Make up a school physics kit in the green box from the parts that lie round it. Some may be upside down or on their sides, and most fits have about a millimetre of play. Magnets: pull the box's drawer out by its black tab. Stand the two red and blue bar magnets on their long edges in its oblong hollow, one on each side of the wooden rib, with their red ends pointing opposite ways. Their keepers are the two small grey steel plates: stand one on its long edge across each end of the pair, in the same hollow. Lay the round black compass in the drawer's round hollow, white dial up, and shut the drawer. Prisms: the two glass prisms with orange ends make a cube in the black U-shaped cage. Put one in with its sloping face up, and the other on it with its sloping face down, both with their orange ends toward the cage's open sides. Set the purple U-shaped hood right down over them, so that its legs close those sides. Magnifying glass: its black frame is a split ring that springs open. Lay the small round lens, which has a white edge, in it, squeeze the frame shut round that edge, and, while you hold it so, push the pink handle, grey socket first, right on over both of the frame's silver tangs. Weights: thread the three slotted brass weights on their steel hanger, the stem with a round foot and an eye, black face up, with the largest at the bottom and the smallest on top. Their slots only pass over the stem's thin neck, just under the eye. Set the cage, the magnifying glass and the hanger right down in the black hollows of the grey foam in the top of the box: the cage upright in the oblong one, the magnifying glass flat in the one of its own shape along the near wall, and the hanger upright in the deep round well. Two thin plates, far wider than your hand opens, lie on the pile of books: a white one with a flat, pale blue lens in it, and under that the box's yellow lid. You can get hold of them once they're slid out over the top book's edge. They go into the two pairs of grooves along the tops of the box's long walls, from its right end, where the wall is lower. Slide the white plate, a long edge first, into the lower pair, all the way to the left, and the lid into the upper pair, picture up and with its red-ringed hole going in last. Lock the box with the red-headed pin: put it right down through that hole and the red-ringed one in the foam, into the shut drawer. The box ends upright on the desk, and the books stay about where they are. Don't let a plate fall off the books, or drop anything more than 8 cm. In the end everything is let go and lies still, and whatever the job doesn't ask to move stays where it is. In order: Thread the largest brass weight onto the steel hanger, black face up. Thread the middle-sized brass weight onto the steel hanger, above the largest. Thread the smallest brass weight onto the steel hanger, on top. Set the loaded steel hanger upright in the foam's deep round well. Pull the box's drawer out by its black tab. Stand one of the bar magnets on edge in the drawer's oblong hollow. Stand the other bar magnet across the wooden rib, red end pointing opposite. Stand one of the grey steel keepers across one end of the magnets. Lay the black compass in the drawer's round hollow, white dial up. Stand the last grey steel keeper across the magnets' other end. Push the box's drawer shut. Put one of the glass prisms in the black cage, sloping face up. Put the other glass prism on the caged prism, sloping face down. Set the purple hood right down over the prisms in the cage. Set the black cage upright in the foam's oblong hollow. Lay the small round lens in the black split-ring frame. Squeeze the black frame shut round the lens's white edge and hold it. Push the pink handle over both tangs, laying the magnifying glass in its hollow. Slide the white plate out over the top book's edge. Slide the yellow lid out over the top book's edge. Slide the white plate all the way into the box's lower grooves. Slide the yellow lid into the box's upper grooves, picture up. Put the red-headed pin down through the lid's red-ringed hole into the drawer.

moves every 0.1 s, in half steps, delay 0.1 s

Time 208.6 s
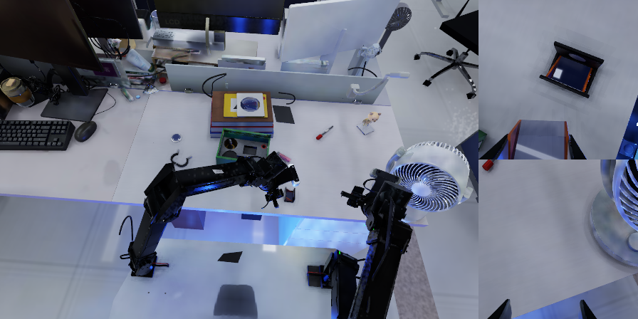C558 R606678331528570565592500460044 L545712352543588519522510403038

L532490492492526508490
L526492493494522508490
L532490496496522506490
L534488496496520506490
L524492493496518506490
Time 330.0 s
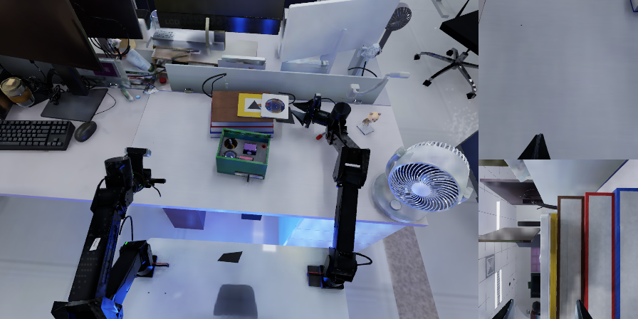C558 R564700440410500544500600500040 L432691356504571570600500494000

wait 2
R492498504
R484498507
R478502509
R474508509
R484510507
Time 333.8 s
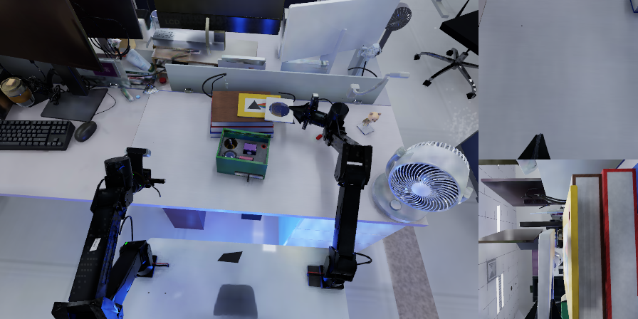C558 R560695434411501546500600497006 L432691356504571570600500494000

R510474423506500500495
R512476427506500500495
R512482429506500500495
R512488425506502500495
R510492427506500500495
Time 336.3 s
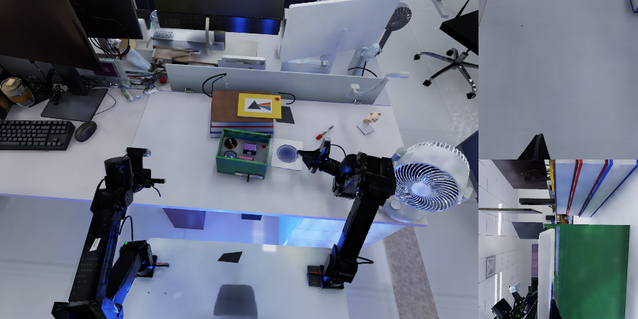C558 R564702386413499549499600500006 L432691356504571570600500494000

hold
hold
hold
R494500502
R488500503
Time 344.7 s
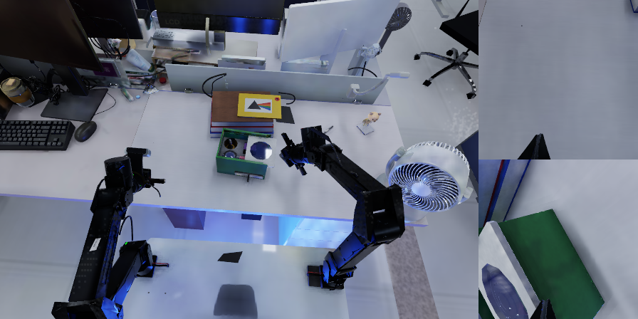C558 R548703382459578548550563441000 L432691356504571570600500494000

R504502498
hold
hold
hold
R496500500
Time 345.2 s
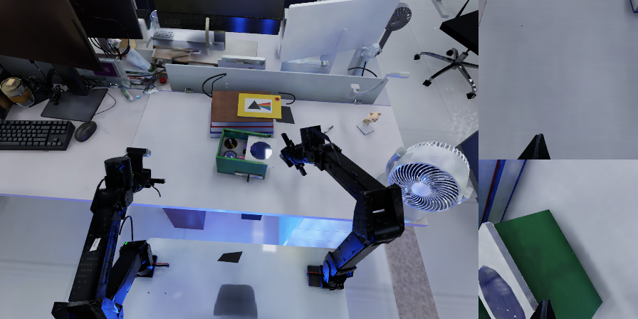C558 R548704382460578548550563440000 L432691356504571570600500494000

R488500503
R486500503
R488502503
R488500503
R488500505
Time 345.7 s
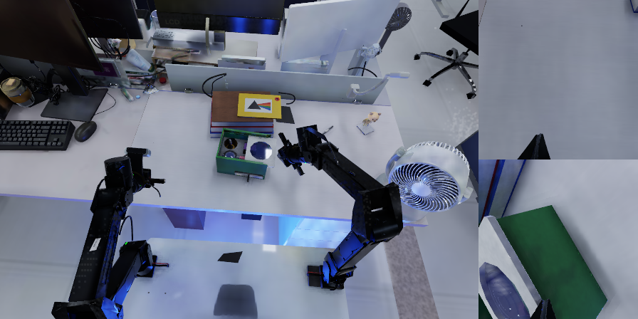C558 R546704382460579548550562439000 L432691356504571570600500494000

R486498505
R486500505
R484500503
R484498505
R484496507
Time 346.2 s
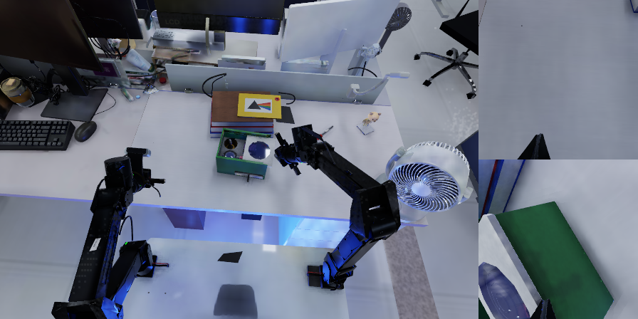C558 R543704383461579547550561439000 L432691356504571570600500494000

R486498505
R484498505
R482498505
R484498505
R486498505
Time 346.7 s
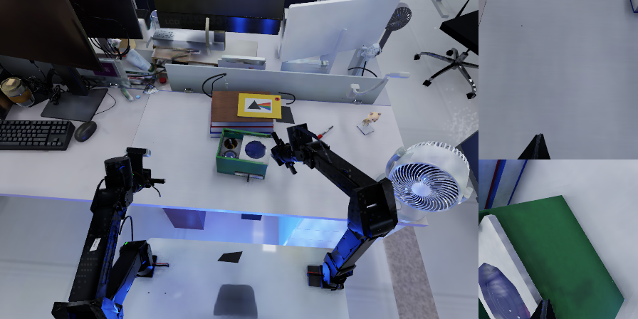C558 R539704384461579547550561439000 L432691356504571570600500494000

R484498505
R484498505
R484498505
R484498507
R484498505
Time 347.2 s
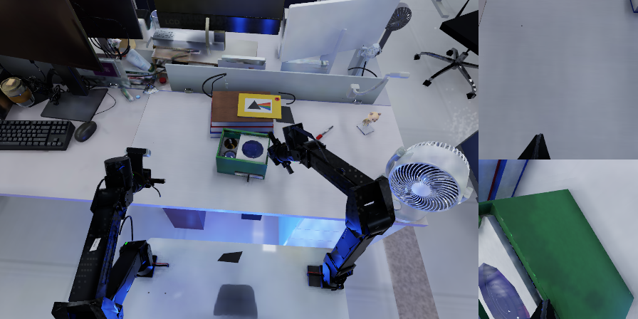C558 R537704384461579547550561439000 L432691356504571570600500494000

R484500505
R484502505
R484502505
R484502505
R482500505
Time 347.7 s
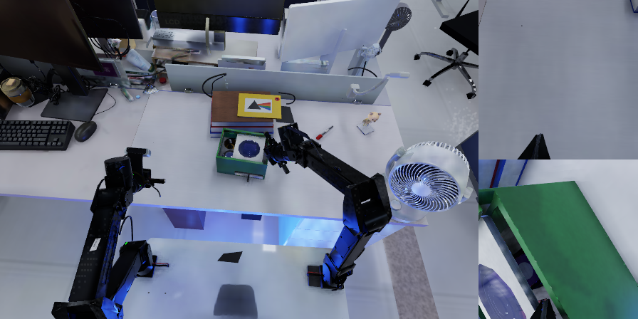C558 R533705385461579547550561439000 L432691356504571570600500494000

R484498505
R484498505
R484498505
R484496505
R484496505
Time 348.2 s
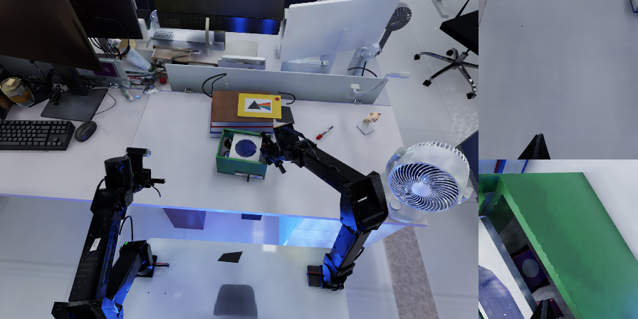C558 R530705385461579547550561439000 L432691356504571570600500494000

R484498505
R484498505
R484498505
R484498505
R486500503
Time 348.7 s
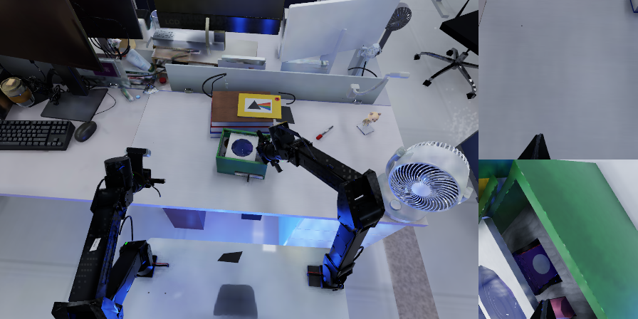C558 R527705386461579548550561439000 L432691356504571570600500494000

R486500503
R484498503
R484498503
R484498503
R484500503
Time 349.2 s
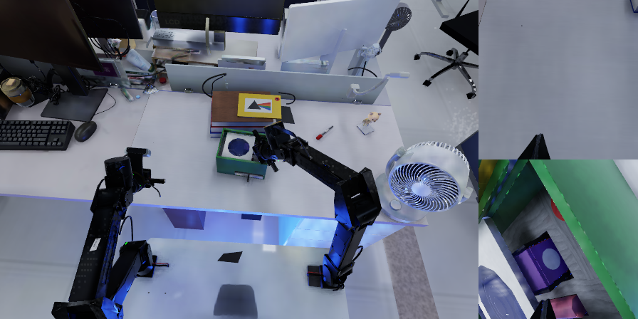C558 R524705387461579548550562439000 L432691356504571570600500494000

R486500503
R486500501
R486500503
R486498503
R492500500
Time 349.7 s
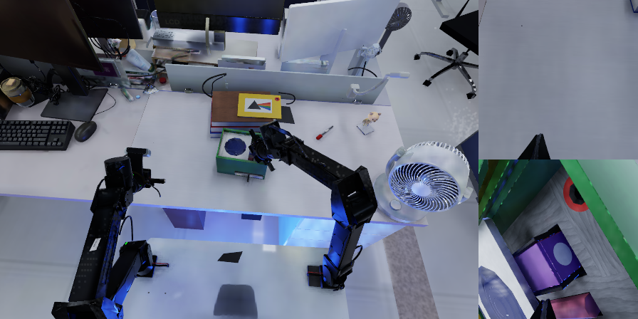C558 R521705387461579548550562439000 L432691356504571570600500494000

R494500498
R494500498
R494498498
R494498498
R494500498
R494500498
R494498498
R494498498
R494498498
R494498498
R496500498
R496498498
R496498498
R496500498
R500500500500500500500
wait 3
R508468498
R518436497502500502500
R536406496506496508514
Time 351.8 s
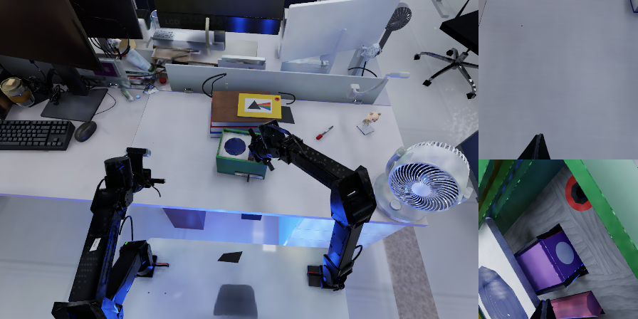C558 R520703387461579547551561439000 L432691356504571570600500494000

R556396499513498509509
R576408504516498509507
R578416506519496513500
R579434522521494517512
R578448538523492519511
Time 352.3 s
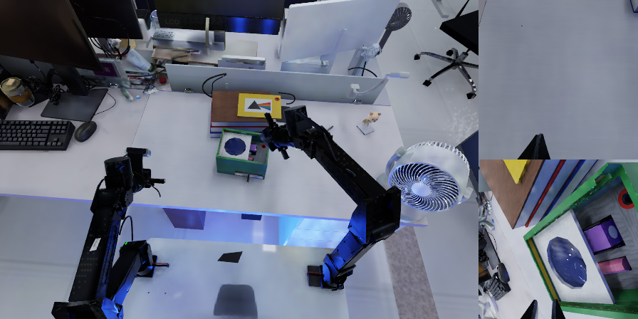C558 R529678387446566553543575451013 L432691356504571570600500494000

R573468550525492521516
R567480555525492521511
R548492542519496513506
R544506546517496511509
R547512558519496515509
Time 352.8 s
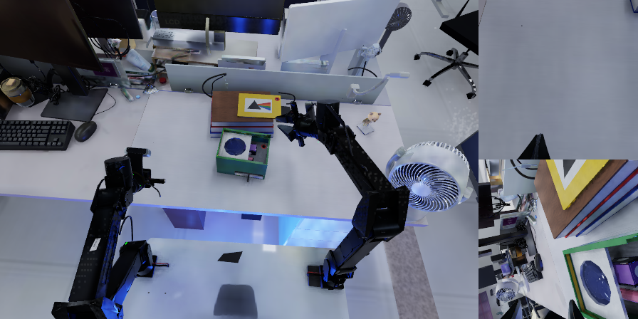C558 R541671397431545557531589468033 L432691356504571570600500494000

R549514558517498513505
R545520556517500513500
R541522560517498515500
R543526564517498515500
R543530564515500513500
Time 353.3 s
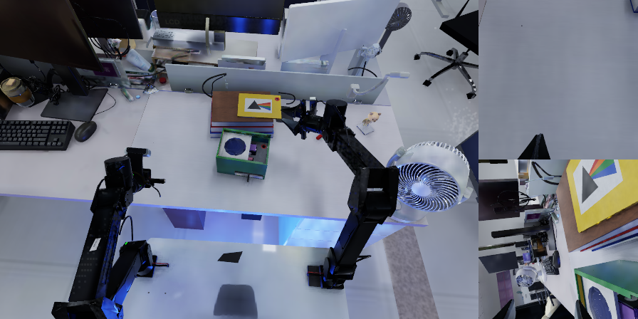C558 R548677410422527556519596481039 L432691356504571570600500494000

R537530564517500513500
R535530560515502511500
R535536560513504509500
R533538562511504509500
R531540558511504509500
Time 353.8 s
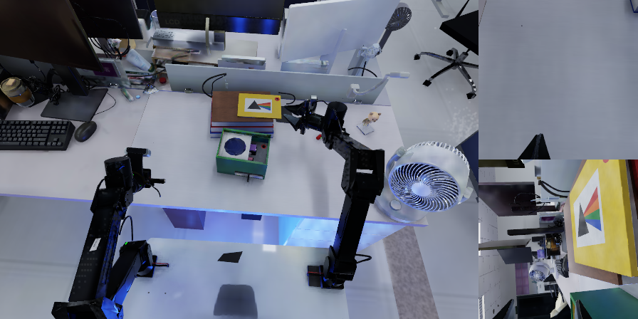C558 R552686423417512554509599492039 L432691356504571570600500494000

R531542554508506508500
R529536551508506508500
R528530547506506506500
R528526541504508506500
R528514531502508504500
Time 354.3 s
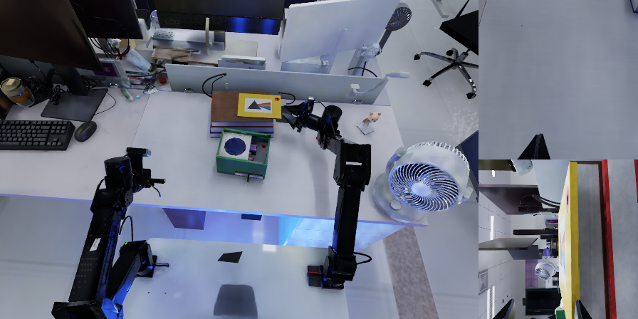C558 R554697433415504552503600498039 L432691356504571570600500494000

R521510527502508504500
R517508527502508502500
R515508527502510502500
R515508525500510502500
R515506525500510502500
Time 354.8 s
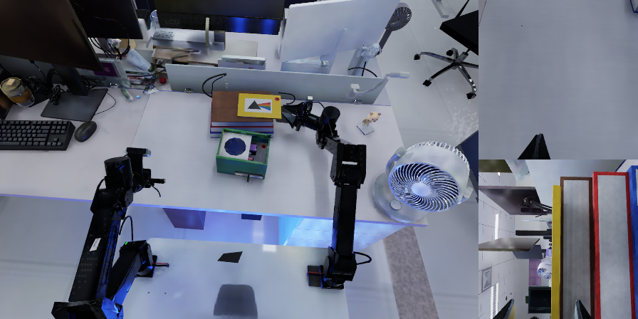C558 R554700437414501551501600500039 L432691356504571570600500494000

R515506525500510502500
R517508525500510502500
R517506521500510502500
R519502517500512500500
R521498515500512500500
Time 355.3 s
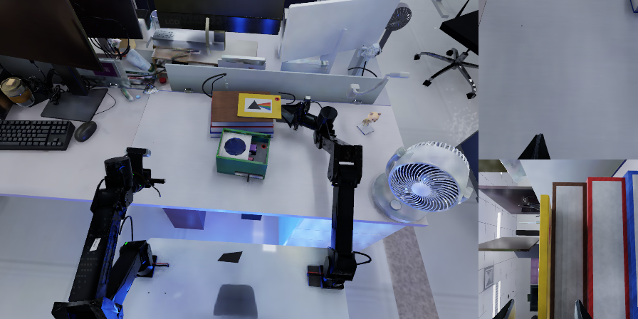C558 R553702439414500550500600500039 L432691356504571570600500494000

R523498515500512500500
R523498515500512500500
R523498515500512500500
R517498511500508500500
R512498507
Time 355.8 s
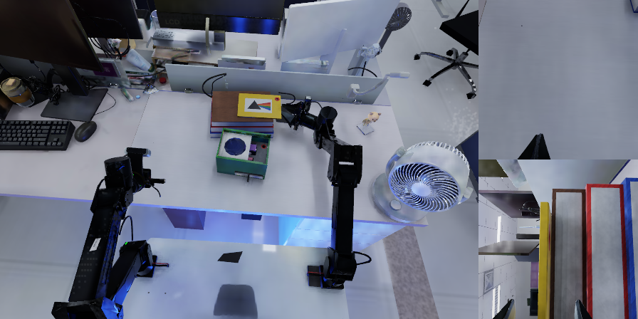C558 R554702440415499553499600500039 L432691356504571570600500494000

R508498504
R502498502
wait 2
R492498506
R485496511
R479498513
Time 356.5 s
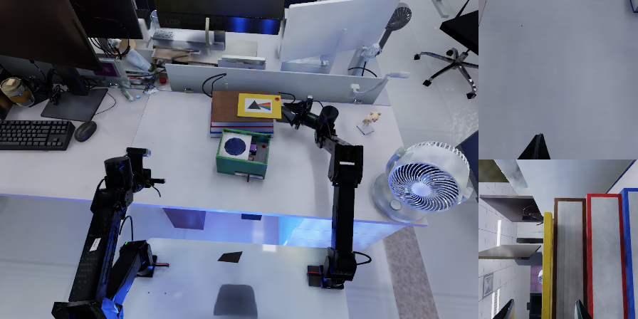C558 R555700442416499555500600501039 L432691356504571570600500494000

R473508511
R480512507
R486510507
R486508509
R486508509
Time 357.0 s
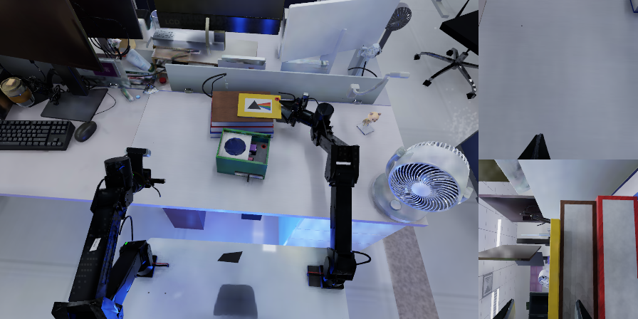C558 R551700444416499554500600501039 L432691356504571570600500494000

R484508509
R480508507
R482508507
R488508505
R492510502
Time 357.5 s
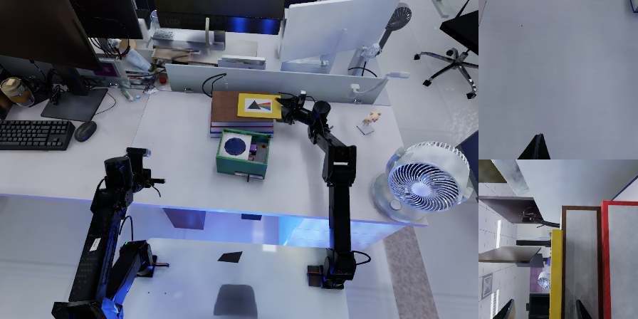C558 R548699446416499554500600501039 L432691356504571570600500494000

R496510502
R498508500500500500485
R498508500500500500485
R496508500500500500491
R496508500
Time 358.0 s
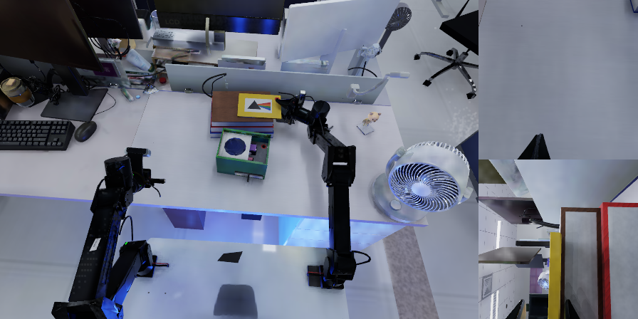C558 R547700447416499555500600501025 L432691356504571570600500494000

R498506498
hold
hold
R500500500500500500476
R500502500500500500476
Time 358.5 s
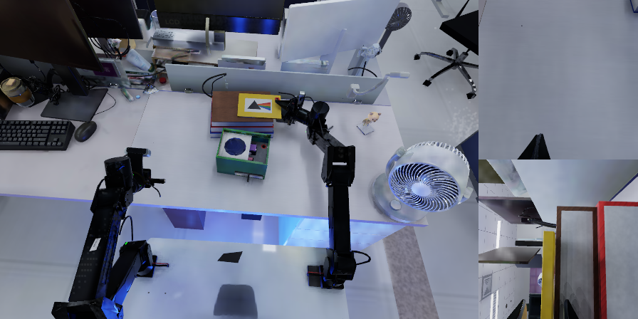C558 R547700446416499555500600501018 L432691356504571570600500494000

R500502500500500500489
R500500500500500500495
R500498500500500500495
R500498500500500500495
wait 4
R515478485
R528458468
R537458450500502500495
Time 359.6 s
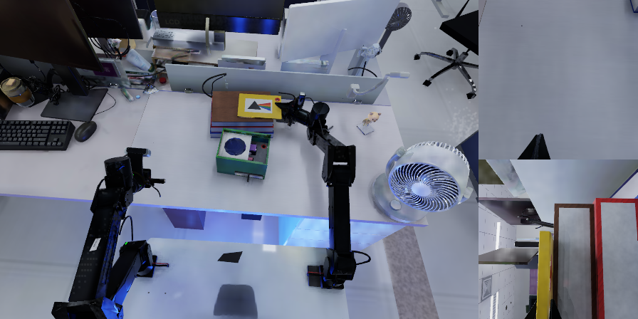C558 R548701445417501555500600499006 L432691356504571570600500494000

R543460440
R535466440508502500495
R533472438506500500495
R535476434506500500495
R533476438508500500495
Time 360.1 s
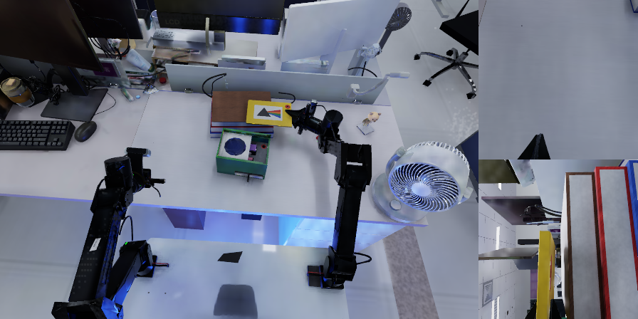C558 R557697431418502558500600497006 L432691356504571570600500494000

R535478438508502500495
R535482436506502500495
R533482438
R533486438506502500495
R535490436
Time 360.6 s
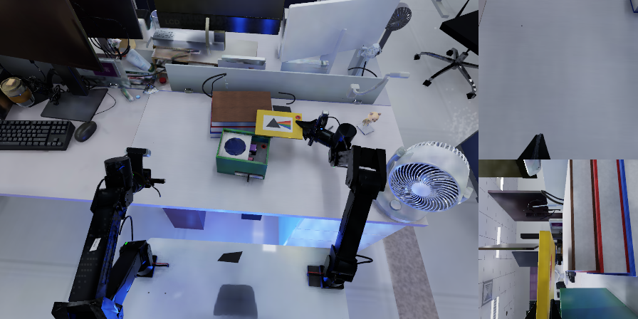C558 R565695415420501559500600499006 L432691356504571570600500494000

R533490440504502500495
R533492438
R535494436
R533496438504500500495
R529498442
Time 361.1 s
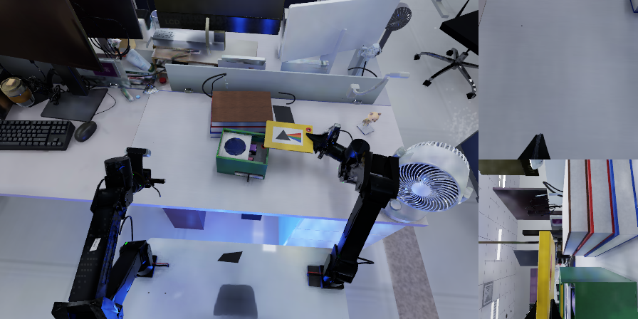C558 R574696400421501561500600499006 L432691356504571570600500494000

R525500449504502500495
R522500457
R518500465
R515498471
R509496482
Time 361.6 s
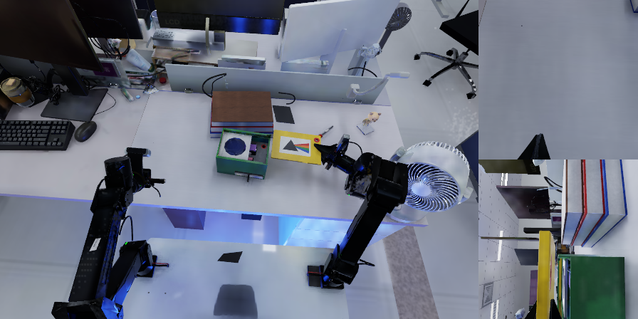C558 R580697389422500563500600500006 L432691356504571570600500494000

R501500488500500500495
R497504488
R497506486
R499506488
R499508488
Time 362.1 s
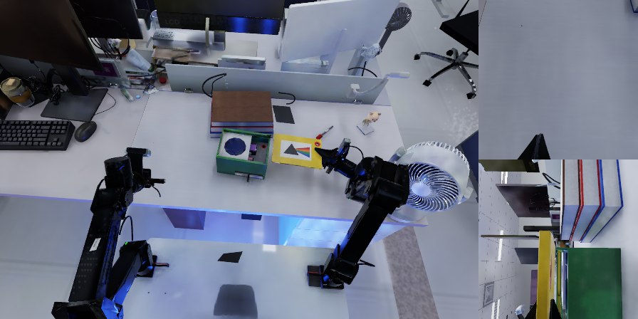C558 R580698387422500563500600500006 L432691356504571570600500494000

R499508488
R499508490
R502504496
R502504498
hold
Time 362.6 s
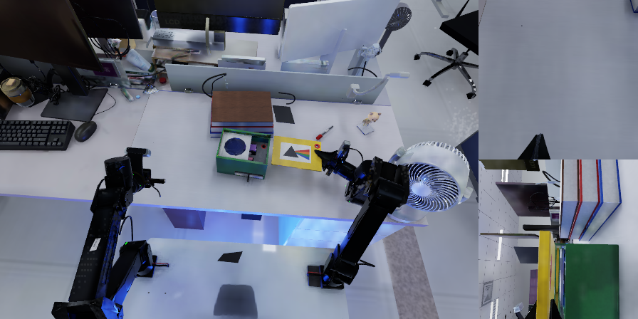C558 R579699385422499563500600501006 L432691356504571570600500494000

hold
hold
hold
hold
R494500500500502500495
R488500501
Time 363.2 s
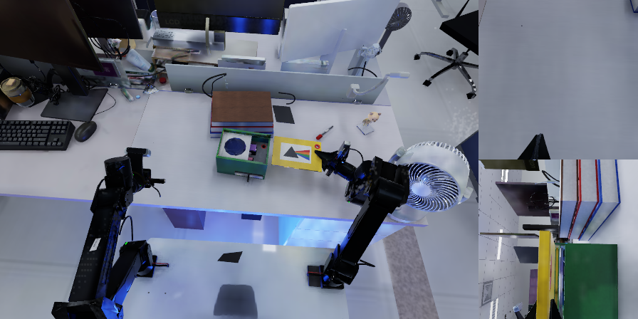C558 R579699385422500563500600501006 L432691356504571570600500494000

R488500503
R486496505
R486496505
R486496505
R486496505
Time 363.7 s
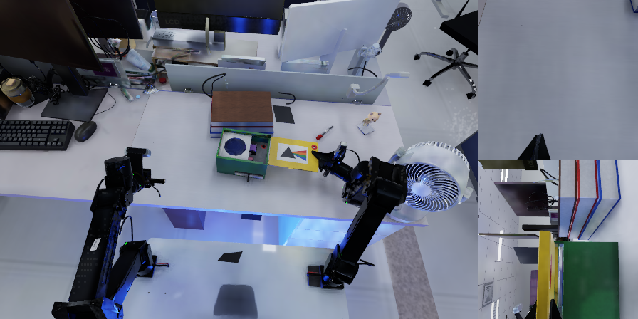C558 R576700385422500563499600500006 L432691356504571570600500494000

R486496505502504500495
R488496503
R486496503
R484494503
R486494503
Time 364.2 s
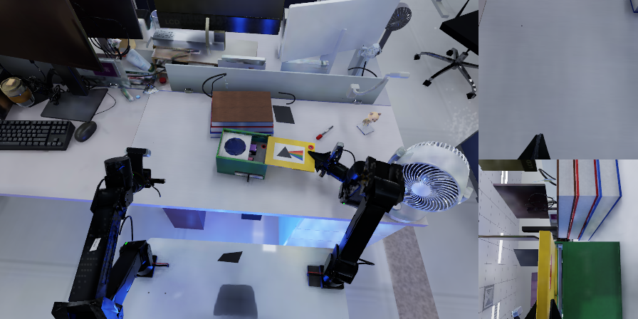C558 R573701385423500564499600499006 L432691356504571570600500494000

R492494502
R496494500
R498498500
R498500502
R496504502
R496506502
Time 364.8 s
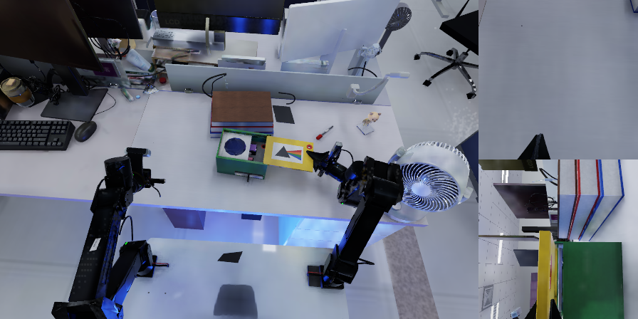C558 R572701385423500564499600500006 L432691356504571570600500494000

R498504502
hold
hold
hold
R494500502
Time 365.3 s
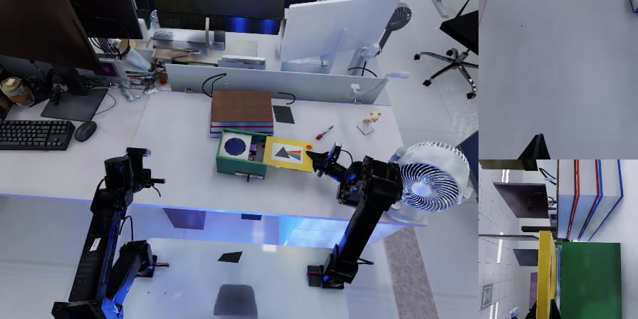C558 R572701385423499564499600501006 L432691356504571570600500494000

R488500503
R484500503
R484500503
R486500501
R486500501
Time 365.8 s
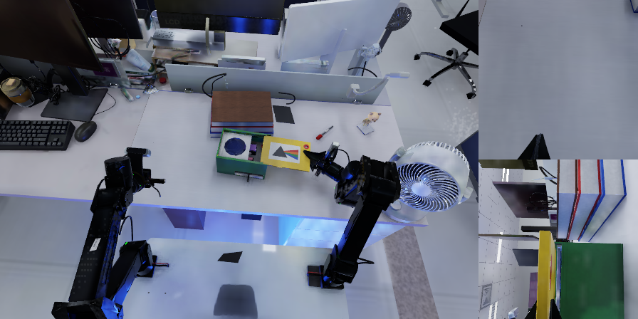C558 R569701386423499564500600501006 L432691356504571570600500494000

R484500501
R484500501
R490500501
R496500498
R498502498
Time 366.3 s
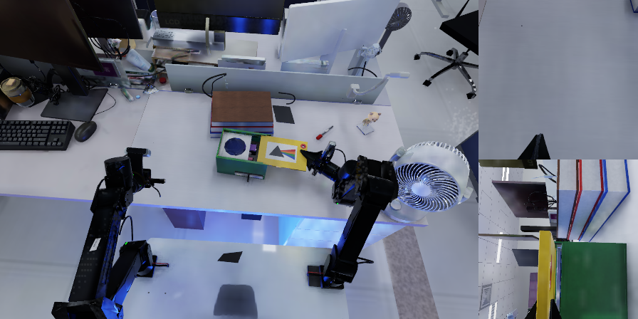C558 R567701386423499564500600501006 L432691356504571570600500494000

hold
R482500501
R466500504
R458500506
R460500506
R460500506
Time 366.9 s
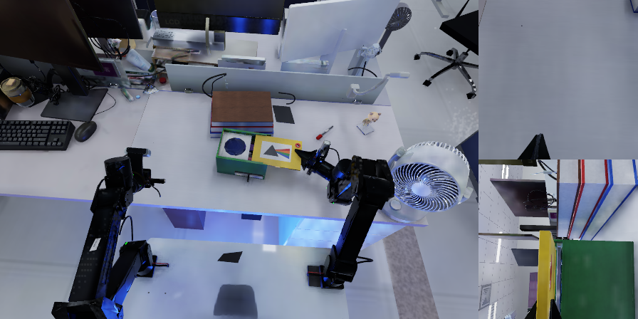C558 R560701387423499564500600501006 L432691356504571570600500494000

R460500506
R460500506500500502495
R460500506
R460498506
R460498506
